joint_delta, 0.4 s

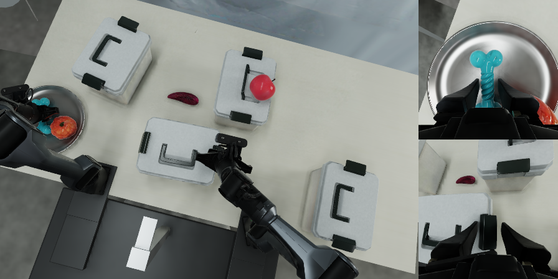R joints 34 65 -39 -21 46 70, 173 -90 158, 44 22 -87, 9 -98 -20, 47. L joints 63 97 -42 -17 31 53, 142 532 21, 22 10 -97, 48 -88 2, 38. Camera 3 -49 981, 24 0 -97, 29 -95 7

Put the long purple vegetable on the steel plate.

R305476431572593245501 L481350405549751516501
